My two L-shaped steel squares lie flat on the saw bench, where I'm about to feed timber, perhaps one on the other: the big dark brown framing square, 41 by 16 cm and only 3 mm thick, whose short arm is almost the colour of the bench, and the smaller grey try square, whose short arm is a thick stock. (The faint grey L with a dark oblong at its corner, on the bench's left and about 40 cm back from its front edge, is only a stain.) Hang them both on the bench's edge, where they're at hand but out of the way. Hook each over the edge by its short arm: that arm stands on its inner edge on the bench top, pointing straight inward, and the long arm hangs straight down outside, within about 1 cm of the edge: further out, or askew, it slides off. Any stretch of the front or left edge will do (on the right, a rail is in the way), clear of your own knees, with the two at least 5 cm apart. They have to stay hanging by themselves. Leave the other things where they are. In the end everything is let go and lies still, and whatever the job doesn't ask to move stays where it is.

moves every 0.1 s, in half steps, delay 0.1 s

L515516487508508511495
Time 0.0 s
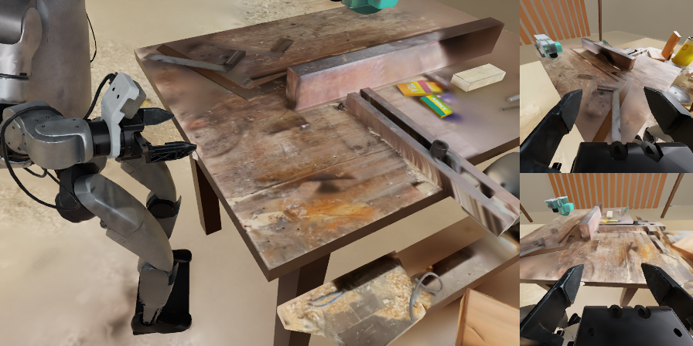C544 R473589367582528550551505414083e400596363 L436569500594522473473495404083e377589494

L530532473516518523495
L550552457527526535489
L560566450534530540491
L568580447532526541487e533462536
L570586447527520537490e547466535
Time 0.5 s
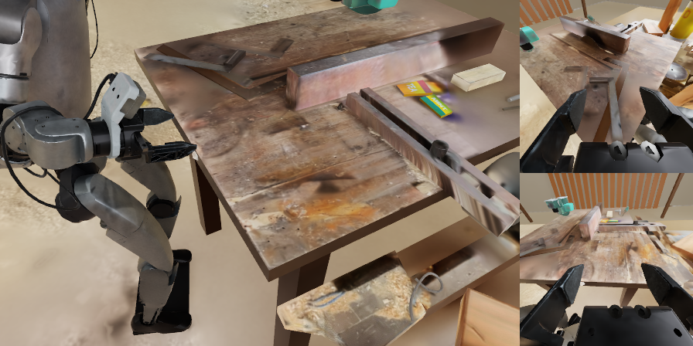C544 R473589367582528550551505414083e400596363 L446578493582546464459502409068e381585498

L569594446519512533494
L567598452514502530500
L559610463509490530500
L555616470506484533500
L546612482503478532500e563534477
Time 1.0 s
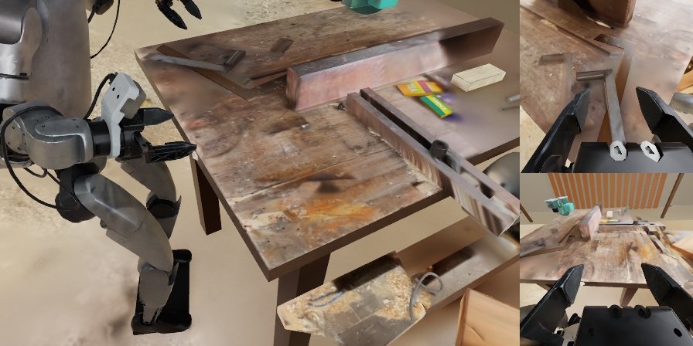C544 R473589367582528550551505414083e400596363 L462598482568566468455503411061e396584501

L543602494504476527500e550528474
L523562494502486516500
L512522496501494504500
L510494503
L508490501
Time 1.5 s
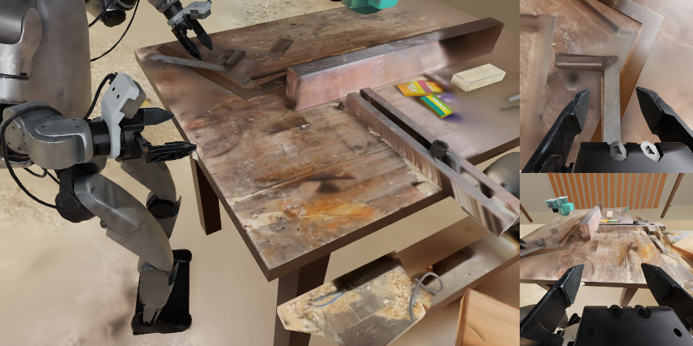C544 R473589367582528550551505414083e400596363 L467615480559577476466497406061e405590497

L508490501
L508488501
L507488500
L506492501
L503496500
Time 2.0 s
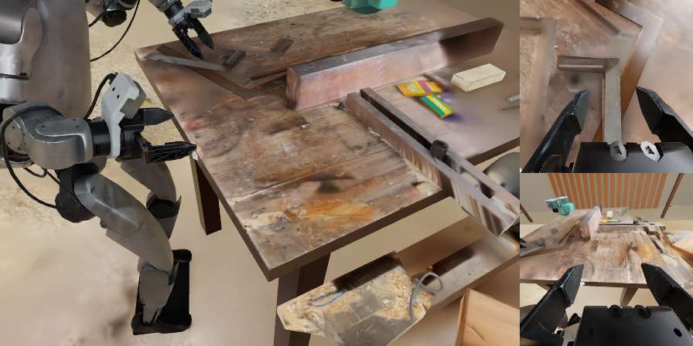C544 R473589367582528550551505414083e400596363 L468614481560576477466498406061e405590497

hold
hold
L500502500
L500506500
L498510501
L497512502
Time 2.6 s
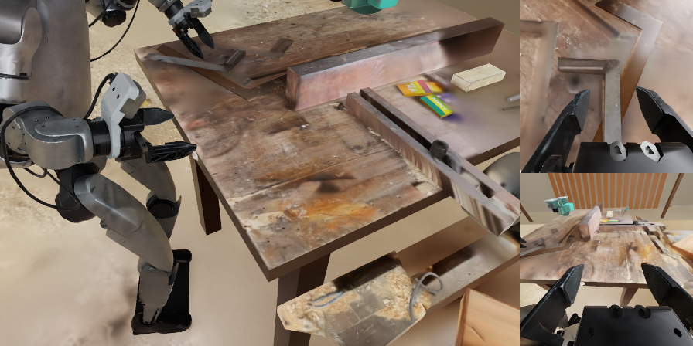C544 R473589367582528550551505414083e400596363 L468614480561575476466498406061e404590497

L498510504e489486513
L498510504500500503494e489482515
L498512497495502503494
L497514495
L497514500
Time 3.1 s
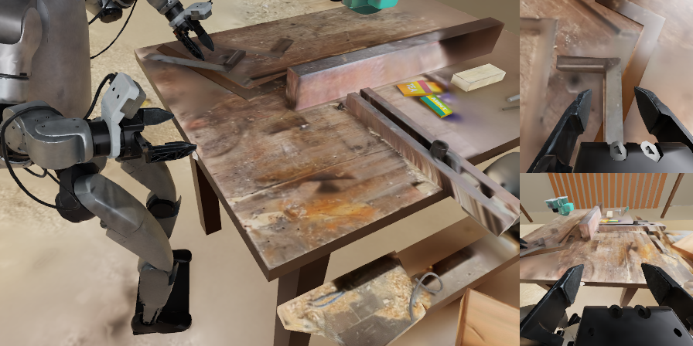C544 R473589367582528550551505414083e400596363 L468616481561575476466498406056e402588499

L497510502
L498510504e491484511
L497512507e489482513
L496514501
L498512497495498503500
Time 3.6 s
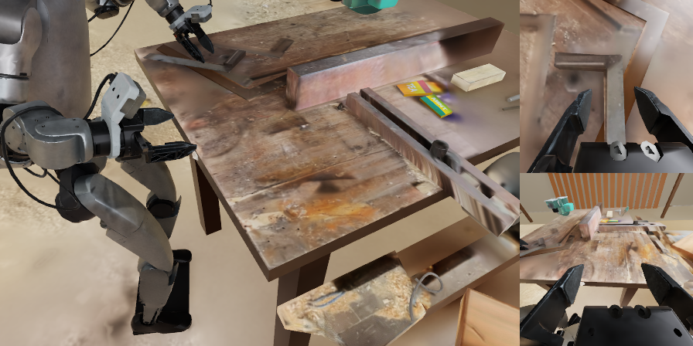C544 R473589367582528550551505414083e400596363 L468618481561576476465498406055e401586500

L496510501
L497512502
L497512500
L498512501
L497514502e493494505
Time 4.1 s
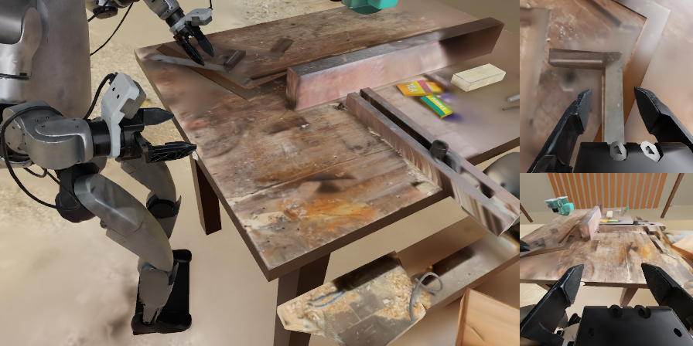C544 R473589367582528550551505414083e400596363 L468619481560576475466497406055e400586500

L497514502e492494503
L498512501
L498510501
L497512502
L497512502
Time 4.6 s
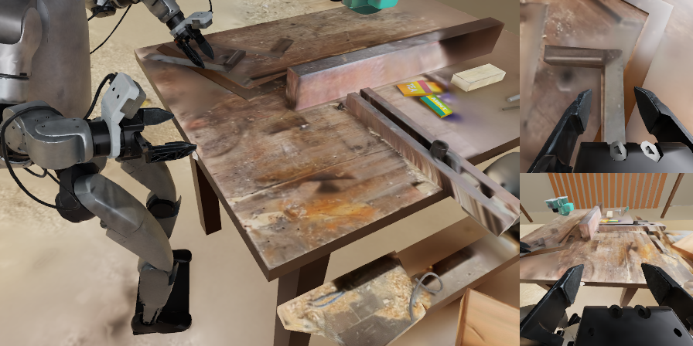C544 R473589367582528550551505414083e400596363 L468621480560576475466496406055e399586500

L499512506
L498512504
L498514504
L498514504
L500514503
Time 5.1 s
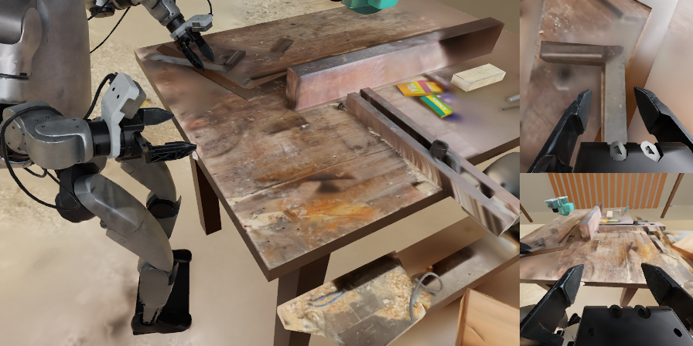C544 R473589367582528550551505414083e400596363 L468623481561576475466497406055e399586500

L497514502
L493518505
L500500500500500500500
hold
hold
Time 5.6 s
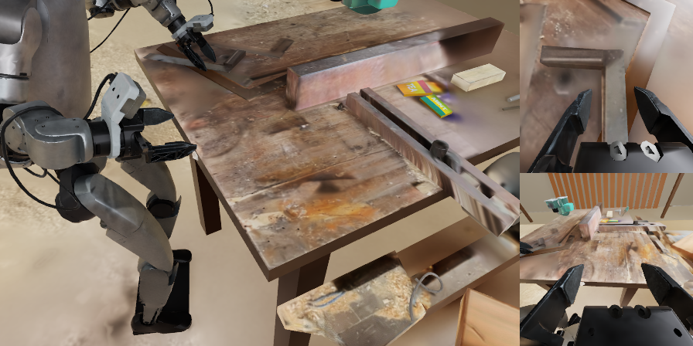C544 R473589367582528550551505414083e400596363 L469623480562574474465497406055e399586500

hold
L498502501500500500460
L498502501500500500460
L500502500500500500460
L498502501500500500468
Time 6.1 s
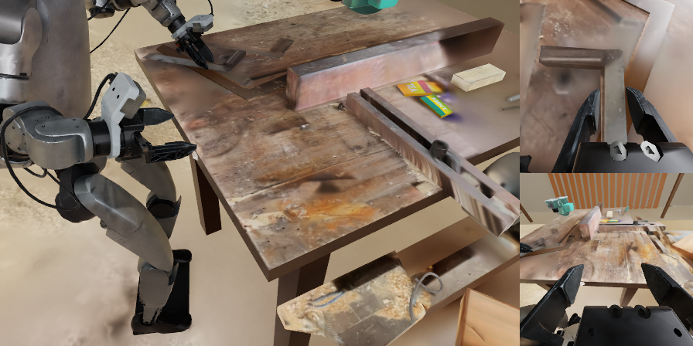C544 R473589367582528550551505414083e400596363 L469623480562574474465497406033e399586500

L498502501500500500468
L498502501500500500468
hold
hold
hold
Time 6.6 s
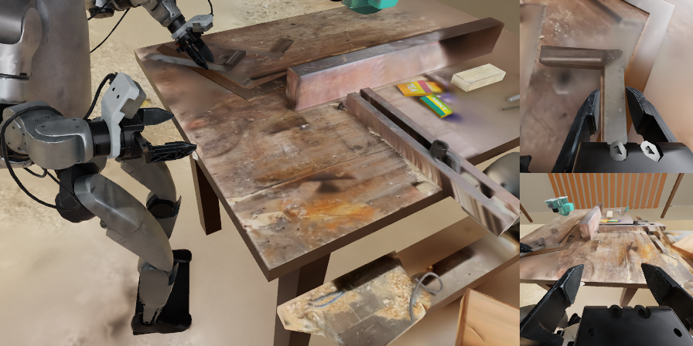C544 R473589367582528550551505414083e400596363 L469623480562574474465497406033e399586500

hold
R502500506505494504500 L500486500
R502498513513488508500 L500472500
R502498520520482515492 L503454493500502500490
R503498525524478517492 L510438483500506493490
R507496530532474524488 L525434443503524483490
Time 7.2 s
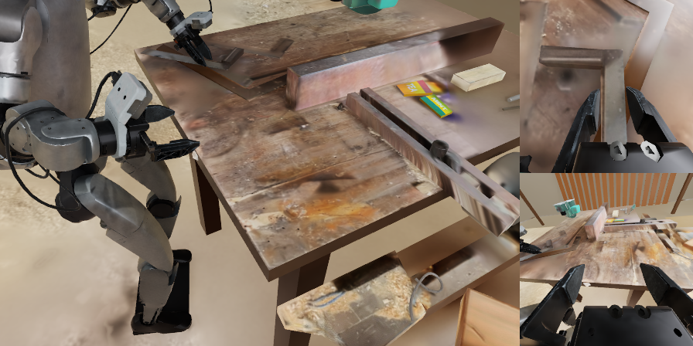C544 R473589369576528558557515419078e403594361 L468620480560576475465497406033e401586500

R508494536535470529492 L532440408505540477490
R513492542539468534489 L535446381505550472490
R515494546538470536492 L531454375505552472490
R519494548540472538490 L529454376506550467490
R519496548538474539494e551470488 L524454375506548464490
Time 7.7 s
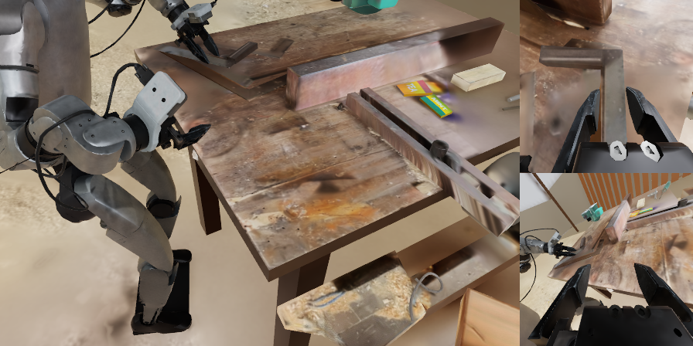C544 R477587378555524580566546441060e414589356 L474608460562567459439508421033e411585499

R522498551538476536500e548476495 L518456371505546462490
R522500555539478534500 L516456371504546460490
R523506560541480530500 L513458370501544460490
R523510560540482528500 L510460370500542458490
R519514558539484524500 L507464379499538461490
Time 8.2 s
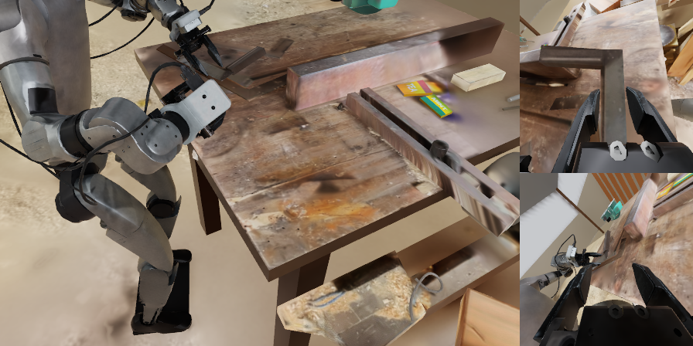C544 R482587390536510593558576470057e426586357 L478601432560553440421529446033e423585492

R517512552534488520500 L508468394502534464490
R510506532521492509500e514500510 L507476434500520476490
R505496514510496503500e504494499 L504480468497510485490
R502492506 L505482489497502492490
R501490504 L506478491497502492490
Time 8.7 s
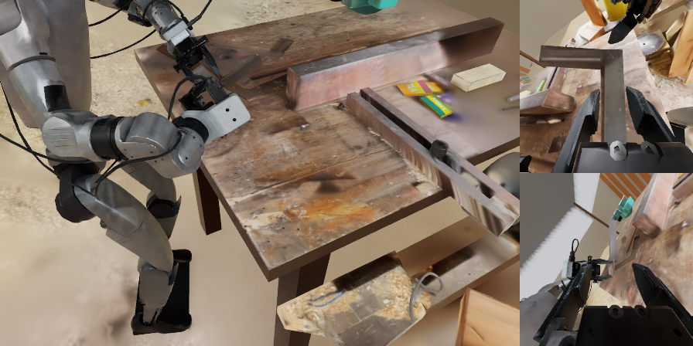C544 R484590398529497596550586487057e430587361 L478599417556545431418541460033e430586486

R501492502 L506480491497502492490
R500492503 L506478491497502492490
R501492502 L504482492497502492490
R501492502 L502488496
R501494502 L500492497
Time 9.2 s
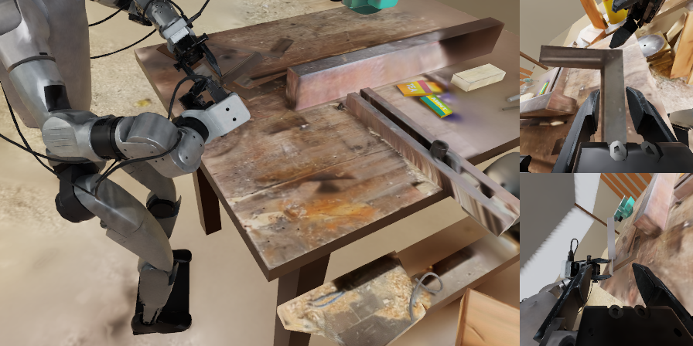C544 R484589398529497596550586488057e430587361 L479597416557543430419543461033e430585485

R500496500 L500496497
hold
hold
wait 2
R505500514
R510498527
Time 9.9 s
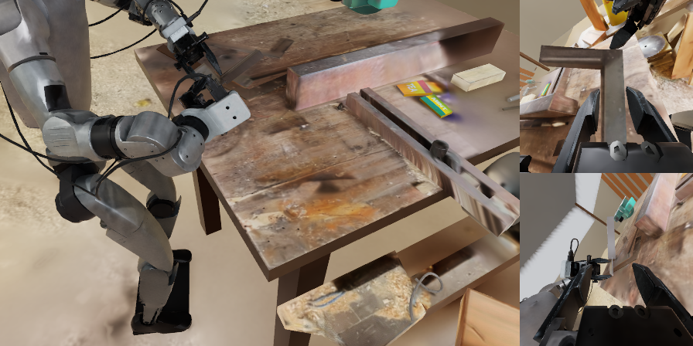C544 R484589399529496596550585488057e431587362 L479596416557542430419544461033e431585485

R514498544
R515500548
R515500548
R513500542
R512502533
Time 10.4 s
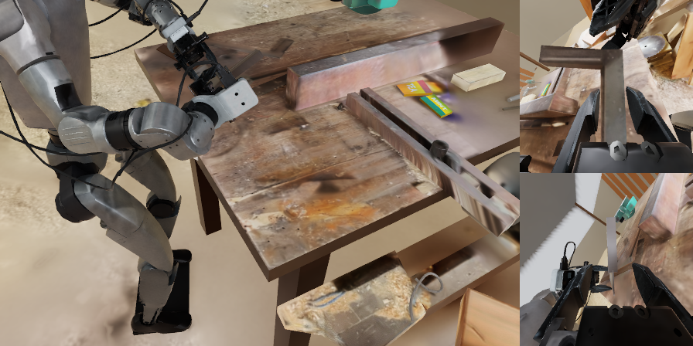C544 R488588408529496596551585488057e434589367 L479596416557542430419544461033e431585485

R509502526
R503502515500498500460
R501504509501498502460
R501504504500498500460
R499504506500498500476
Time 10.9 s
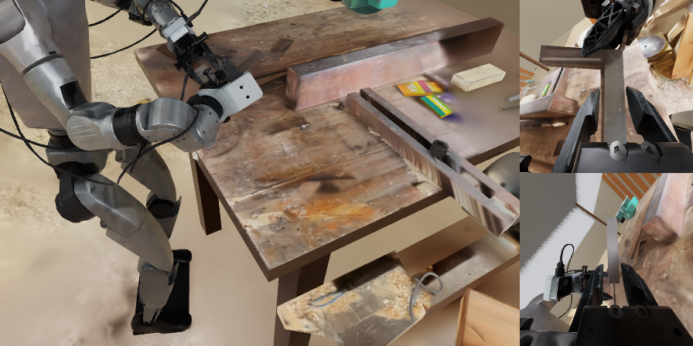C544 R489588412529495596551585489019e435590369 L479596416557542430419544461033e431585485

R496504505498498501487
R496504505498498501487
R496504505498498501487
R498504504
R498504504
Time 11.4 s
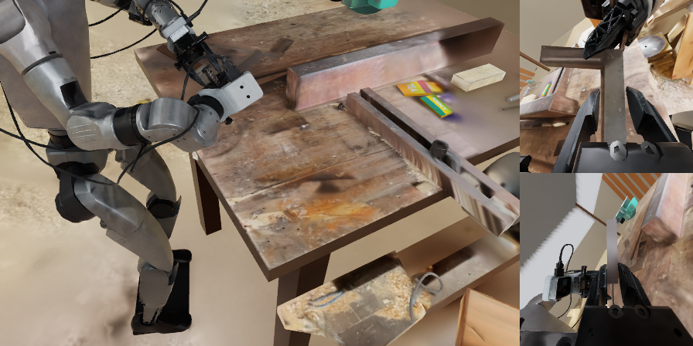C544 R489588412529496596552585488014e435590369 L479596416557542430419544461033e431585485

R498502504
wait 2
L500500500498500501524
L500500500498500501524
L500500500500500500519
R504492492 L499508506
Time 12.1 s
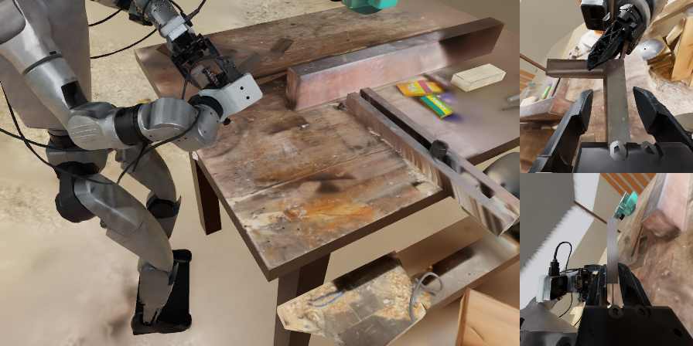C544 R488589413527497596549586488014e435590370 L479595415557540428419544461054e431585485

R504492492 L499508506
R503494493 L501506504
R502496496 L501506504
L485492523
L467480540
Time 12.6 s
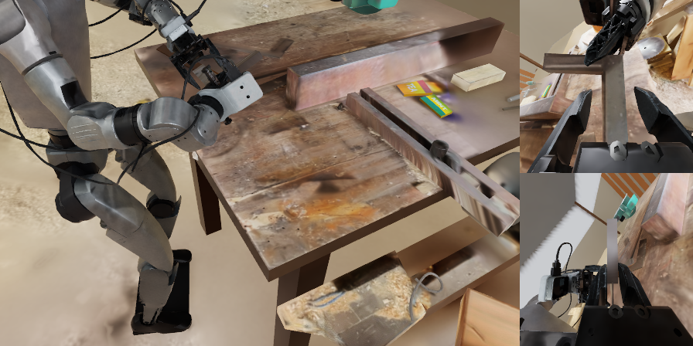C544 R489588412528497596551585488014e435590369 L479595416557541429420545461055e430585486

R483500490503496500490 L465472544
R467500482503490500490 L474470536500502503500
R434498463501482502490 L500474534503498500500
R407498453498474501490 L516476536506496498500
R399504442482476506490 L524478540509494496500
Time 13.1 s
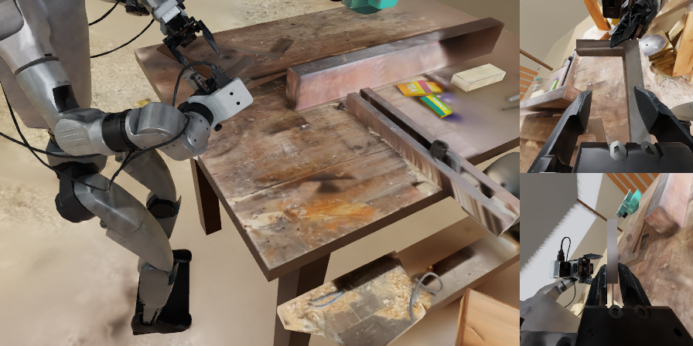C544 R481589407523496597551586491014e431589364 L475590425559542431421546460055e426581493

R408506440467480506490 L525480546511492495500
R440518444453490507490e458442434 L516484543512494496500
R469528451446498504490e471442449 L510486537512494496500
R496540456444506498490 L504490527509496496500
R507548458445512495490 L501496519506498498500
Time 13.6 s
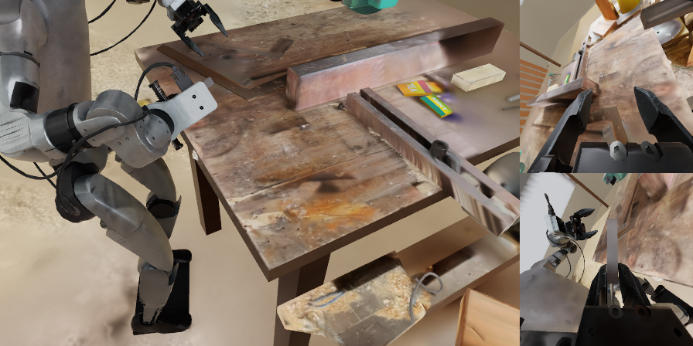C544 R467593393513528595550581469014e421580351 L479586434564546439425553461055e425576497

R519556452441516490490 L500498510
R528560443439518487490 L501496504
R536562440440520481490
R540562439440520479490
R544560441439520477490e490504500
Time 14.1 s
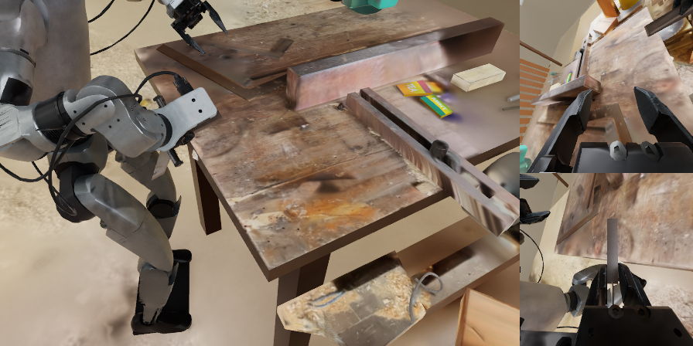C544 R471605384525563573552555435014e419577349 L479585436565546440425555462055e424575498

R545558443441520476490e494508502
R543550447445520478490
R544540451449518477490
R539532455453516479490
R535524460457514481490
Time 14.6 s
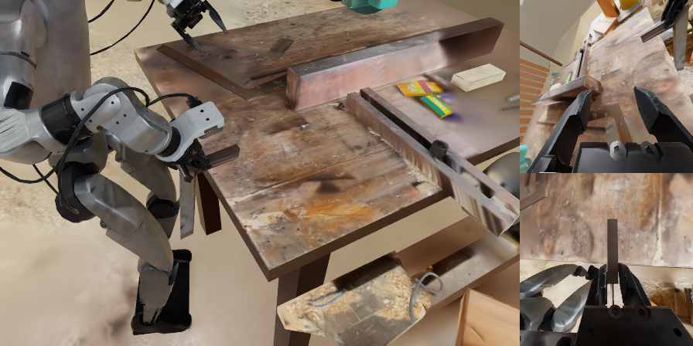C544 R479616375543580542549518415014e418580350 L479585436565546440426555462055e424575498

R525512470472512488490
R515504477485508493490 Le498490504
R508502480493506497490 Le498490504
R506502484493506497490
R507502483493506497490
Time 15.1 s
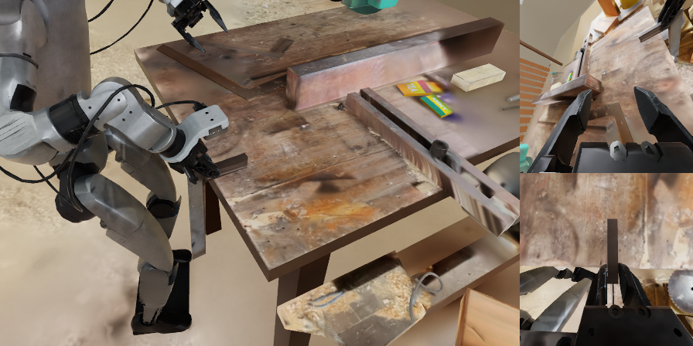C544 R482619373549582530547504412014e419581351 L479585436565547440426555462055e424573498

R506500481493506497490
R505500487
R503500490
R503498493
hold
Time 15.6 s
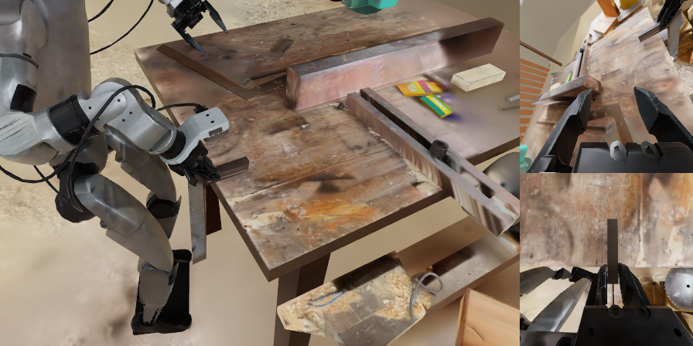C544 R483619371550582527546502411014e419581351 L479585436565546440425555462055e424574498

hold
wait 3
R505500504
R509502506
R510502507
R510506510
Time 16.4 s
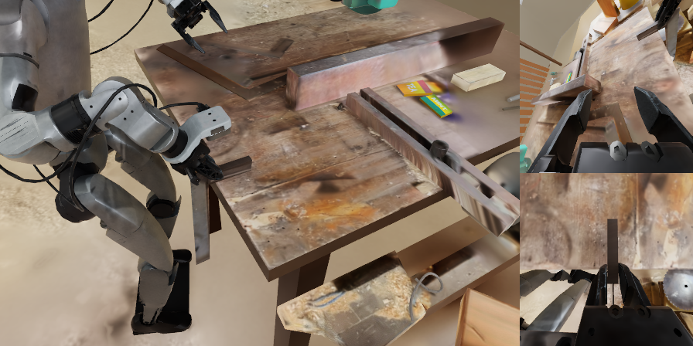C544 R484618371551582526545501411014e420581351 L479585436565547440425555462055e424573498

R511504512
R509504509
R506504508
R506504508
R510504510
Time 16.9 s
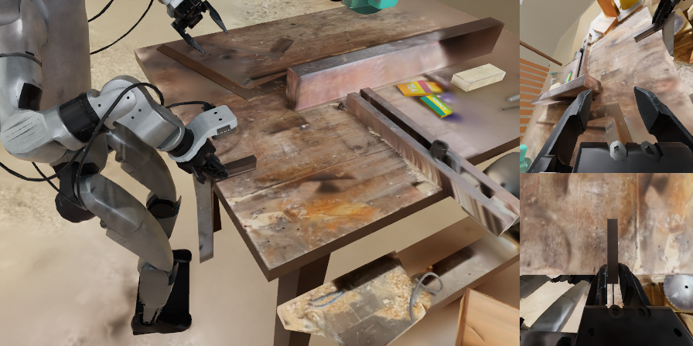C544 R486618372551582526545501411014e422581352 L479585436565547440425555462055e424573498

R510504510
R510504510
R510502510
R511502512
R512500513
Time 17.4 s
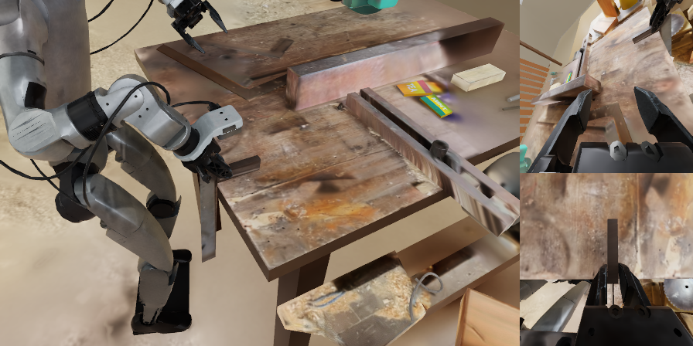C544 R488619372550583526544501410014e424581353 L479585436565547440425555462055e424573498

R516498516
R500500500500500500490
R500500500
R502496503
R502496503
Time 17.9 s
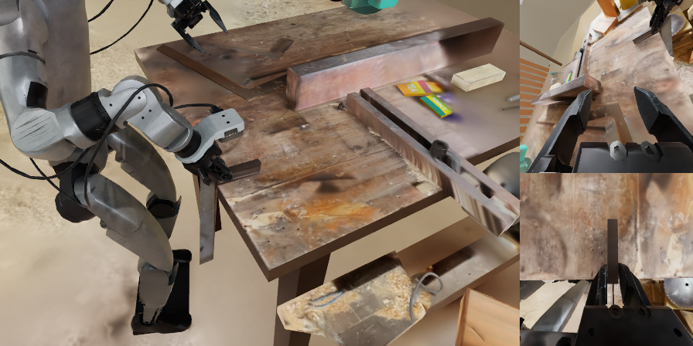C544 R488620372549584525543501410014e425581353 L479585436565547440425555462055e424573498

R502502503
R502506503
R502510503
R502512506
R500512507502496499490
R500514507
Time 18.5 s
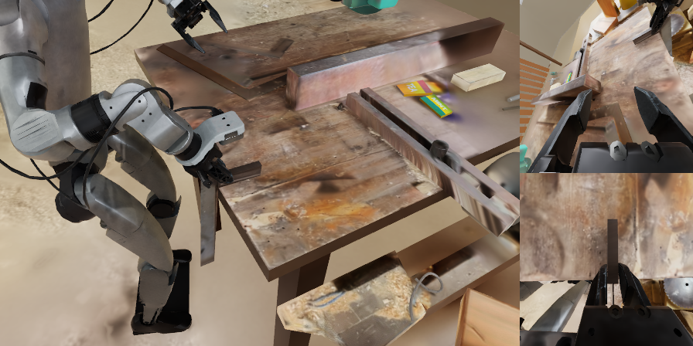C544 R488621371549583524543501410014e425582354 L479585436565547440425555462055e424573498

R500500500500500500490
hold
R498500501
R498500504
R496500505
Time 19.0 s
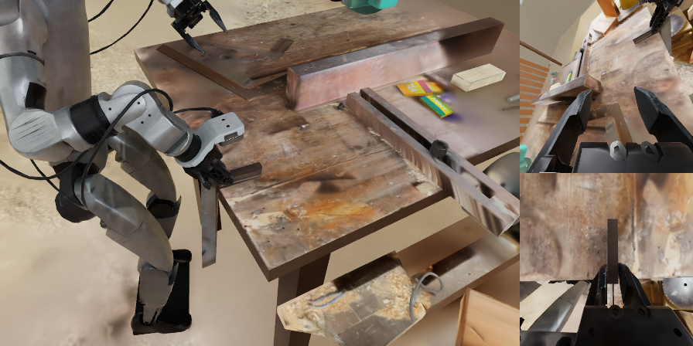C544 R489621370550583524543500410014e424582353 L479585436565547440425555462055e424573498

R498500504
R498500504503498500526
R498500504503498500526
R498502504502498499519
R497504500
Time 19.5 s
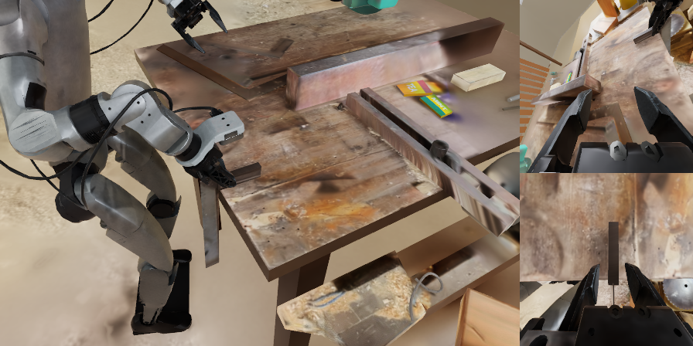C544 R489621371550583525543500410036e424582353 L479585436565547440425555462055e424573498

hold
hold
hold
R492484496 L498530531498490518500
R483468493 L495560562495480538500
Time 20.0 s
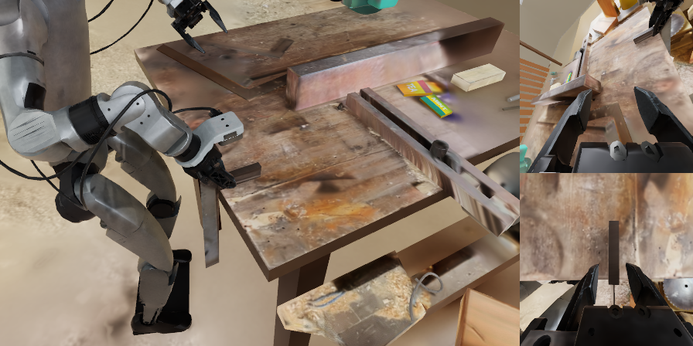C544 R488621371551583525544500410038e424581353 L479586437565547440425554461055e423573499

R476456490 L488578587491472553507
R477454492 L485578589491470556507
R479452491 L481576590488468555500
R477454492 L476576591487466554500
R483472493 L471572590486466549500
